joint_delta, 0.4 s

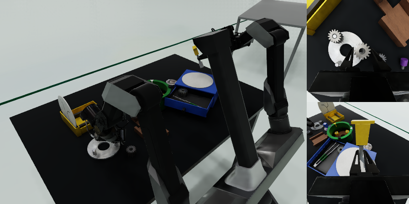R joints -20 78 -59 -11 60 -26, 418 -294 213, 64 65 -42, 71 -70 0, 10. L joints 8 86 -47 -1 -31 44, 357 298 57, 41 -40 -82, -70 -71 -1, 42. Camera -218 593 694, 61 -53 -59, -66 -75 0

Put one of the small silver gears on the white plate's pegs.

R500500500500500500490 L502508513475495500458
